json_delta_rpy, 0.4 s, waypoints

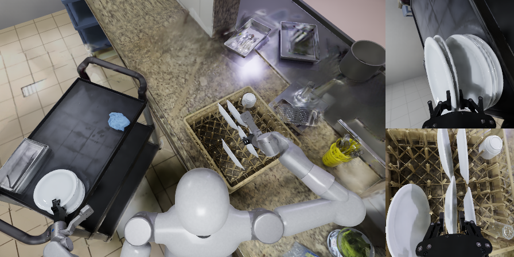R 431 -251 231, 55 9 -83, 44 -87 20, 29. L 137 669 144, 79 42 -46, -40 -24 -89, 14. Camera -91 37 1308, 47 -1 -88, -2 -100 0

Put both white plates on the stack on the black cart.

{"right": {"position": {"x": -3.8, "y": -5.8, "z": -25.2}, "rotation": {"roll": -0.9, "pitch": 2.2, "yaw": -0.6}, "grip": 0.40}, "left": {"position": {"x": -5.7, "y": -2.6, "z": -23.7}, "rotation": {"roll": -0.4, "pitch": 0.1, "yaw": 0.1}, "grip": 0.00}}
